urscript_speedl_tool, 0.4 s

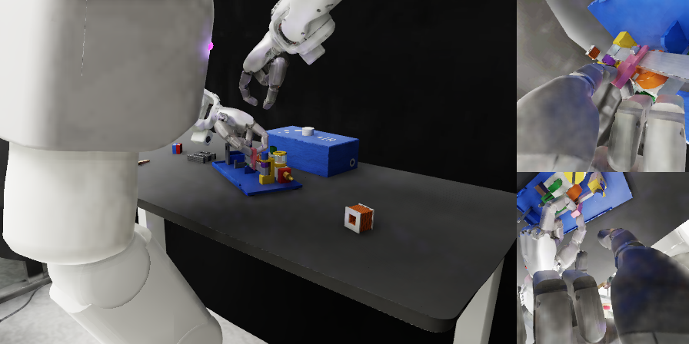R 7 145 986, 5 98 17, 64 10 -76, 27, tips -42 -81 195, -38 -115 195, -19 -80 97, 0 -82 92, 20 -87 81. L -10 270 1031, 33 66 -67, 89 2 45, 9, tips -38 91 191, -37 106 192, -17 78 100, 1 80 93, 21 82 84. Camera 347, 0 30 95, 100 0 0

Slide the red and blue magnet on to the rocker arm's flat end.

speedl(in_tool([0.000, 0.000, 0.000, 0.00, 0.00, 0.00]), a=5) # right
rq_move(176) # right
set_thumb([0.000, 0.000, 0.000]) # right
set_index([0.000, 0.000, 0.000]) # right
set_middle([0.000, 0.000, 0.000]) # right
set_ring([0.000, 0.000, 0.000]) # right
set_little([0.000, 0.000, 0.000]) # right
speedl(in_tool([-0.005, -0.002, -0.006, 0.00, 0.00, 0.00]), a=5) # left
rq_move(199) # left
set_thumb([-0.007, -0.013, 0.008]) # left
set_index([-0.004, 0.013, 0.006]) # left
set_middle([0.000, 0.000, 0.000]) # left
set_ring([0.000, 0.000, 0.000]) # left
set_little([0.000, 0.000, 0.000]) # left
